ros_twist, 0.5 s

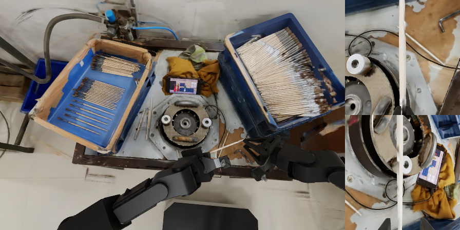R 581 42 223, 40 67 -63, 63 30 72, 22. L 537 169 208, 48 -47 -74, -86 -40 -30, 3. Base. Camera 457 281 886, 29 1 -96, 9 -100 1

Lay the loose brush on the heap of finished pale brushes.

right_twist: {linear: {x: 0.012, y: 0.020, z: -0.023}, angular: {x: 0.00, y: 0.01, z: 0.00}}
right_gripper: {position: 0.023}
left_twist: {linear: {x: 0.001, y: 0.001, z: 0.001}, angular: {x: 0.00, y: 0.00, z: 0.00}}
left_gripper: {position: 0.000}
cmd_vel: {linear: {x: 0.000, y: 0.000}, angular: {z: 0.000}}
